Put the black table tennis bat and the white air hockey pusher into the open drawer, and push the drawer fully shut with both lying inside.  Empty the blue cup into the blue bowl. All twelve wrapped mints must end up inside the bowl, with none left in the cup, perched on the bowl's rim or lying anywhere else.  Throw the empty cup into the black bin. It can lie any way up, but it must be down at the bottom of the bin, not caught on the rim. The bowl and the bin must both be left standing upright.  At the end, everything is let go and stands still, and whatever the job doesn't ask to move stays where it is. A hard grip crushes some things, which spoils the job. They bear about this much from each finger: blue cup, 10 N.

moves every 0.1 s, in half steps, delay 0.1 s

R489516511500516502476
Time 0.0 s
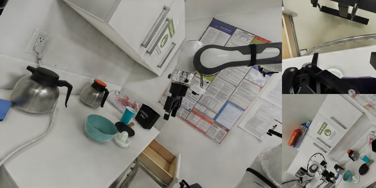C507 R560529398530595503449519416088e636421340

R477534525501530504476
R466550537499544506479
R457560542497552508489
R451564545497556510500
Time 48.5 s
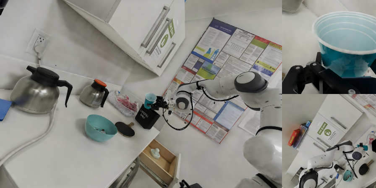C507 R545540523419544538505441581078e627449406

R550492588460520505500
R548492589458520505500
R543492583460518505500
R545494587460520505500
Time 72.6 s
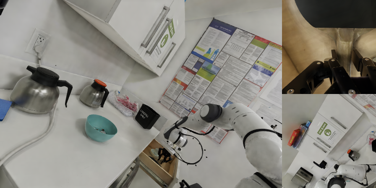C507 R634636512500600500425501566032e626493425

hold
hold
R500496500
R500496498
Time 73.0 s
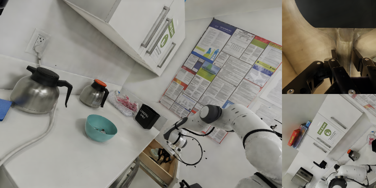C507 R635637513500600501425500567032e627494425

R499496496
R499498496
R499498496
R501498496
R501498496
R501498496
R501498496
R501498496
R501498496
R501498496
R499496496
R499496496
R499496496
R500496498
hold
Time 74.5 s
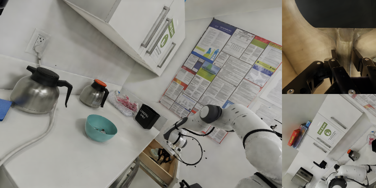C507 R635637512500600500425500566032e627494425

hold
hold
hold
hold
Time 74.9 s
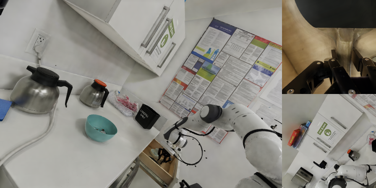C507 R635637512500600500425500566032e627493425

hold
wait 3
R502502500500502500524
R502500500500502500524
R500496500500502500524
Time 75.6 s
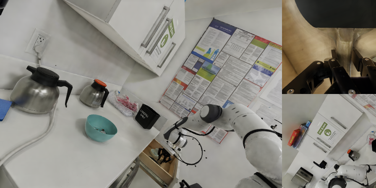C507 R634637512500600500425500566036e627493425

R502494500500502500516
R507446495498506502507
R515400492497512504500
R526366483495524511500
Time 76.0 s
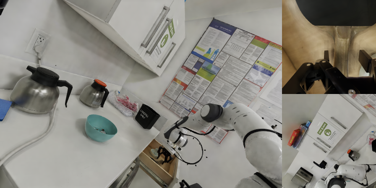C507 R635632513500600501425499567055e627488424

R530348470492534519500
R535362455491544525500
R536384447490548530500
R537412443490552532500
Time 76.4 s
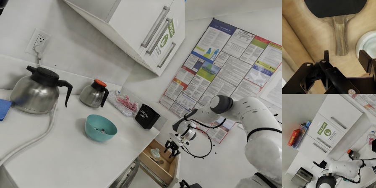C507 R640614512494600501436496577055e631475421

R533432445490552534500
R536448451490554534466
R541456454492554533466
R547466458492554533469
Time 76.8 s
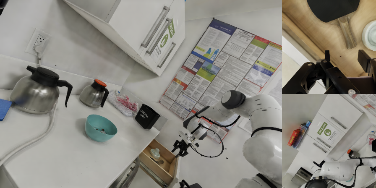C507 R648603505480598500459492591048e638464417

R553472461492554533479
R558480462494554533489
R562486466494554533500
R564490466494552533500
